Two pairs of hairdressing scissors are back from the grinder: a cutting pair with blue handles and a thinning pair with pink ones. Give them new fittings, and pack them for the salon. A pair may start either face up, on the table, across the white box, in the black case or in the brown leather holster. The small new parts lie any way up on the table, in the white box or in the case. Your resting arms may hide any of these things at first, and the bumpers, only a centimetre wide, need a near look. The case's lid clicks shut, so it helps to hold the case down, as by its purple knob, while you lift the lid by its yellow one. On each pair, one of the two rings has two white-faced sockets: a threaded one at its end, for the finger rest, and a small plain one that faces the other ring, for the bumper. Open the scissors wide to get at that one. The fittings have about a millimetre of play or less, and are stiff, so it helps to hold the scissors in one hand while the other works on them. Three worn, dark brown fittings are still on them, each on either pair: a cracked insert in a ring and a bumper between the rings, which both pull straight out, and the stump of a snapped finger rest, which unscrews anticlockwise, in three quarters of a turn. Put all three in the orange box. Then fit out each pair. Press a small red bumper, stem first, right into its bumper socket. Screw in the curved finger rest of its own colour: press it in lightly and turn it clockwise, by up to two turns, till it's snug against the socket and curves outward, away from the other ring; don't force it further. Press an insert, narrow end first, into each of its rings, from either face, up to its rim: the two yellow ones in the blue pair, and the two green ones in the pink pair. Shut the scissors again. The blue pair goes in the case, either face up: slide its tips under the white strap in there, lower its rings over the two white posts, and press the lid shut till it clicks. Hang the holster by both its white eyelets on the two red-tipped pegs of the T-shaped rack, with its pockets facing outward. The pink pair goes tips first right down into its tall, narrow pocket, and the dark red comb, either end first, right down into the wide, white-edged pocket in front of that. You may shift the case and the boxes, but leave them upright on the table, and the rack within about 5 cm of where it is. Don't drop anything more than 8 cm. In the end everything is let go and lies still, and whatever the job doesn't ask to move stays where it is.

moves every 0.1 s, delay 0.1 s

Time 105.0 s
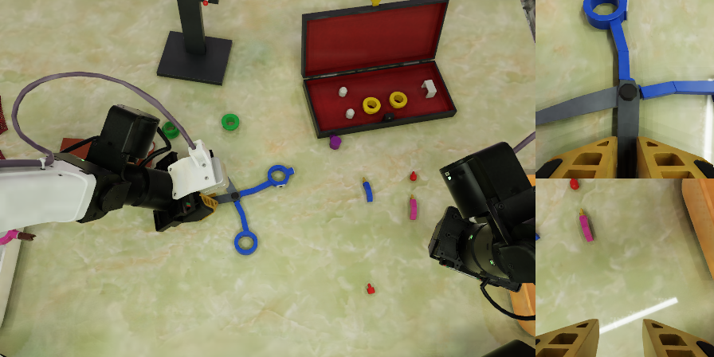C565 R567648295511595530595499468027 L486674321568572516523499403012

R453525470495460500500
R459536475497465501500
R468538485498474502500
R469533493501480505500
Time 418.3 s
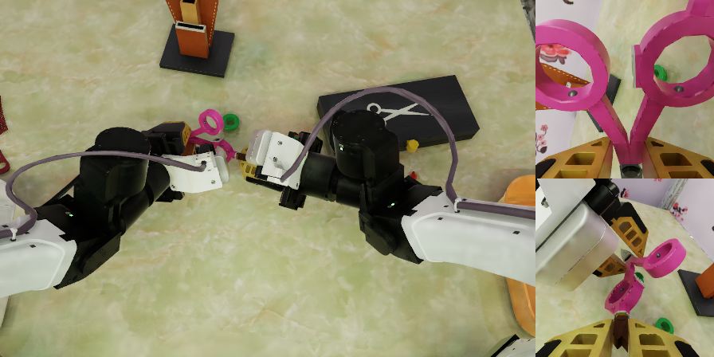C565 R497646326414533539523457587008 L477651338537545581523580445018

R501497500542485481492
R501497500542485480492
R500498500542485480492
R501498499542485480492
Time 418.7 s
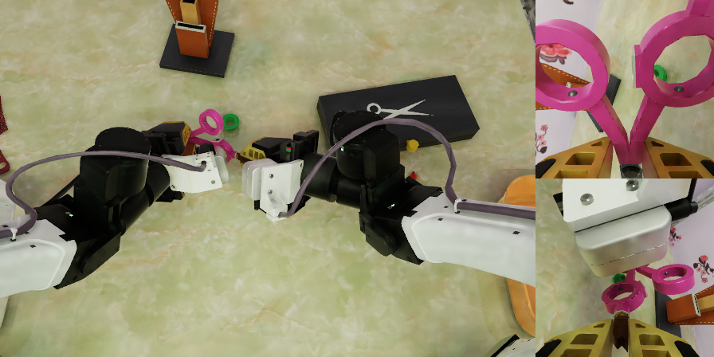C565 R498646326414533539500424565008 L477651338537545581523580445018

R500498499542485481492
R501498499541485481492
R500498499541485481492
R500498499535487483492
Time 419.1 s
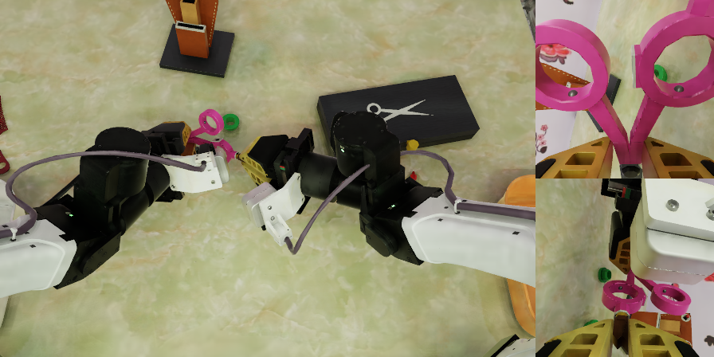C565 R498645326414533539477407527008 L477651338537545581523580445018

R500498499530489486492
R500499499519493491492
R500499499511496494492
R504497497505498497492
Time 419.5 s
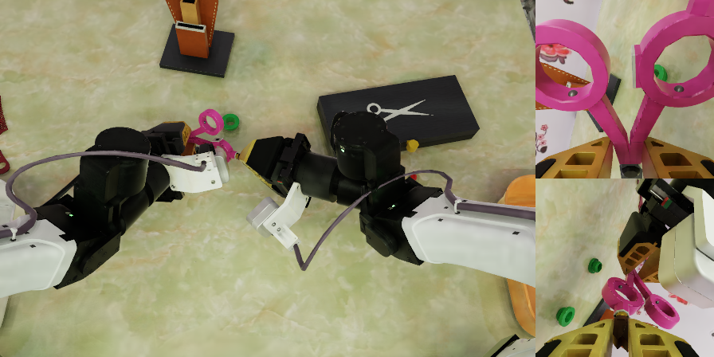C565 R498645327414533538463407496008 L477651338536545581523580445018

R507496496
R510495494
R512494491
R510494492
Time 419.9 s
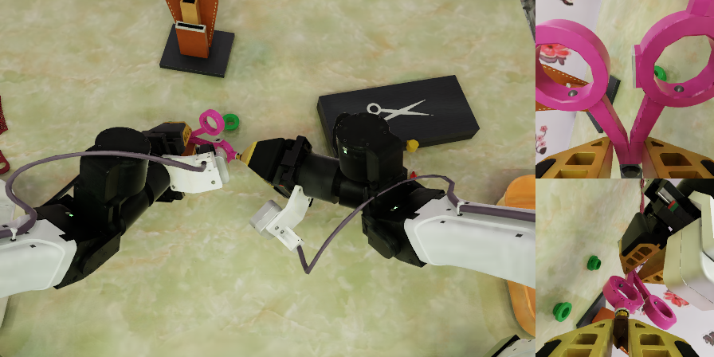C565 R499645326414533539461408493008 L478651338537545581523580445018

R506495494
R503495495497499500492
R502496495497499500492
R502495495497499501492
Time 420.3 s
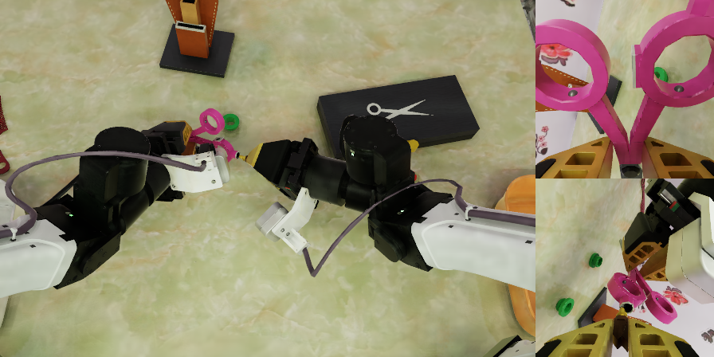C565 R500645326414533539461408492008 L478651338537545581523580445018

R502495495497499501492
R502496496
R501498497
R501501498
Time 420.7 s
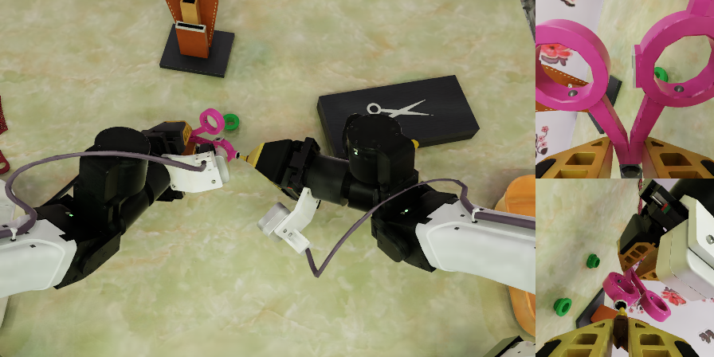C565 R501643325414533538462408492008 L478651338537545581523580445018

hold
hold
hold
hold
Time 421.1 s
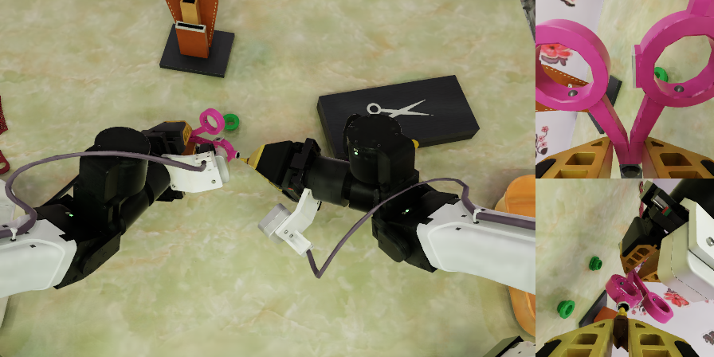C565 R501644324414534538462408494008 L478651338537545581524580445018

hold
R510495495 L501493497497500502490
R521491490 L502485494494500503490
R530492489496505499492 L503487491492499505490
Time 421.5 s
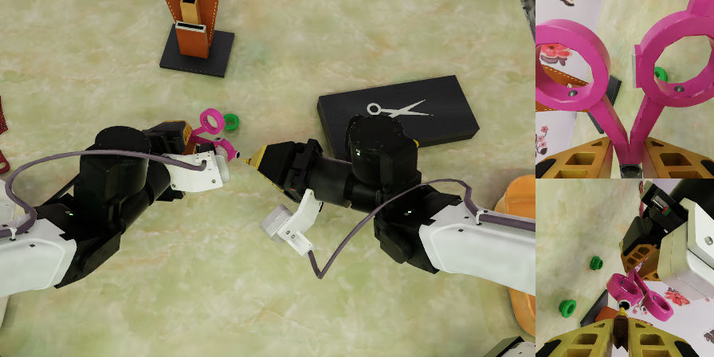C565 R503643324414533538462408495008 L478650338537546581523580444018

R532496491492510499492 L503495487490498506490
R541504491484517498492 L502508481485498509490
R554511491477524497492 L499516477480497512490
R562513494473529496492 L499513475479496514490
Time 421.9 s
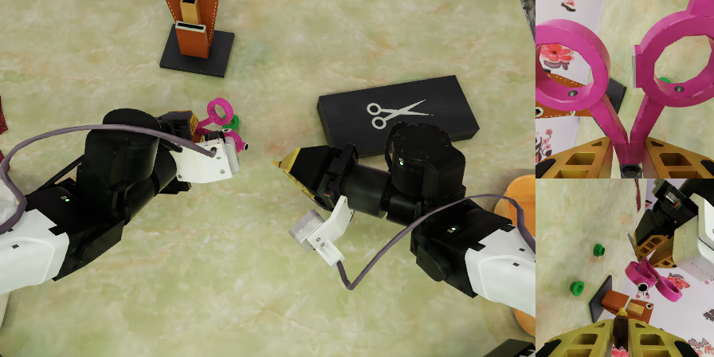C565 R514638320417534544464407504008 L481644337536551578521577440018

R564516494472531495492 L500508473478496514490
R563522493469531494492 L499510469476495516490
R564525491468531494492 L496515465472495518490
R566521490468532495492 L494521463471495520490
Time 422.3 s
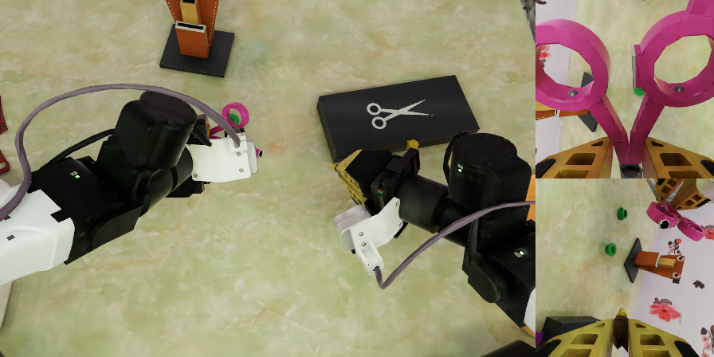C565 R533638318431545557470411534008 L486640332530565570516569429018

R567513490469532495492 L492529463470495521490
R570507488469533496492 L489533460470495523490
R573507485468534496492 L488531459469494523490
R578509481465536496492 L489527456468494525490
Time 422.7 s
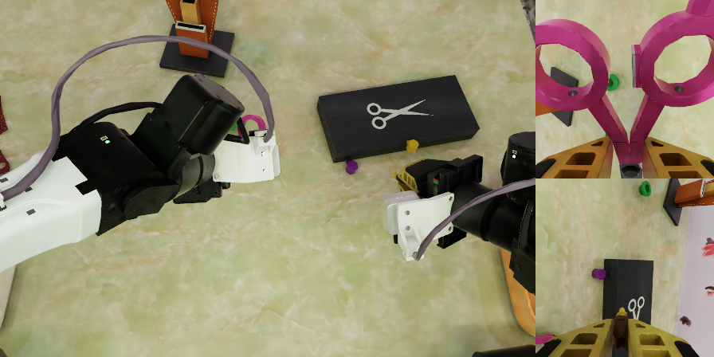C565 R554640317454563562486426566008 L490641325521581554511553416018

R581510477462537497492 L490525454466494526490
R582512476460537497492 L490532449464495527490
R582516473459537498492 L488539444461495528490
R578525471460535498492 L483556444463496527490
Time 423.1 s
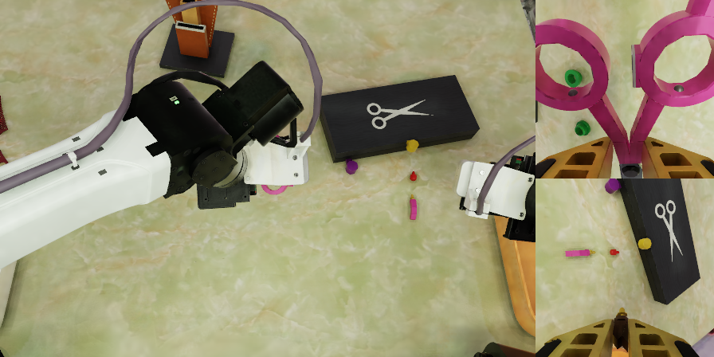C565 R581640315479582553519450585008 L495644319506594534508534406018

R576531470462534498492 L481566447466496525490
R573538472463533498492 L479565454472497522490
R573542474464533498492 L480558461476497518490
R562536478469527497492 L479539467482498515490
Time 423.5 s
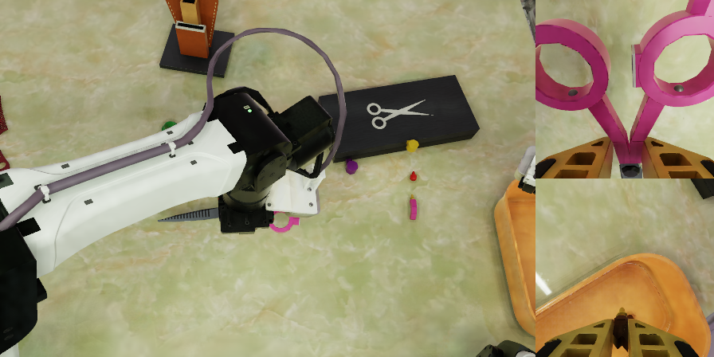C565 R609652309494597523556485581008 L497661311491599510507511401018

R551528481474522496492 L478526472486499512490
R531514485482513496492 L479517475488500511490
R517506489488506497492 L479515476489500511490
R507502490491502498492 L479514476489500511490
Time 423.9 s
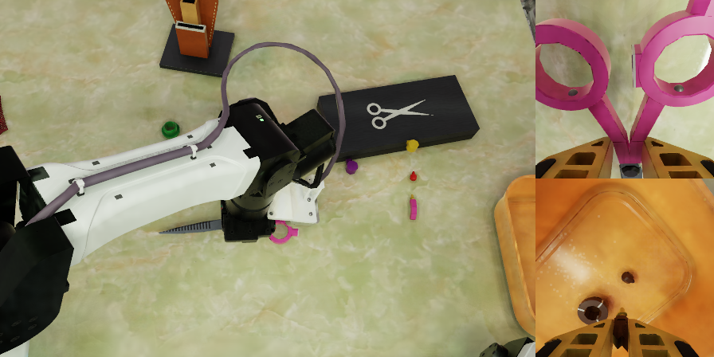C565 R620659307498600508570496571008 L497664309490599507508508401018

R504501492492500499492 L479514476489500511490
R504501492492500500492 L480513478490500511490
R503501493493499500492 L481509482491500510490
R501502493494499500492 L484503487494500507490
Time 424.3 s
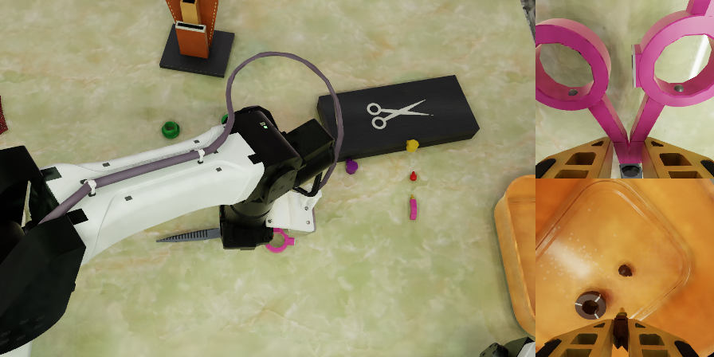C565 R621659307499600506571496570008 L495667306486599502508504400018

R499503493495499501492 L488499491496500505490
R498502495496499501492 L491498494498500503490
R499501497 L495497497
L498497499
